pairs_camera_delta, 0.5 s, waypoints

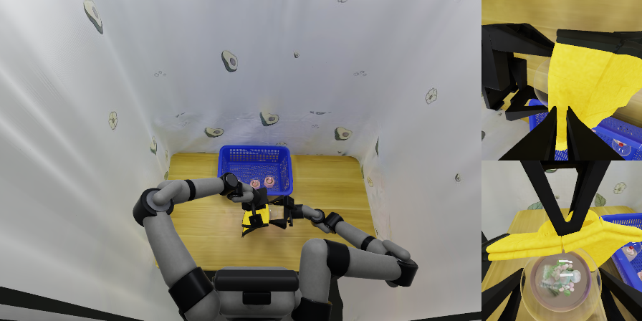R 116 210 1200, -96 8 27, 8 -85 53, 76. L 88 179 1165, 45 44 78, -89 29 35, 8. Camera 1293, -1 -52 -85

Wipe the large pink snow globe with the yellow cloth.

R: position x=+0 y=+0 z=+0 rotation rx=+0.1 ry=+0.0 rz=+0.0 grip=-41 | L: position x=-13 y=+2 z=+1 rotation rx=+0.1 ry=-0.5 rz=+0.1 grip=-8
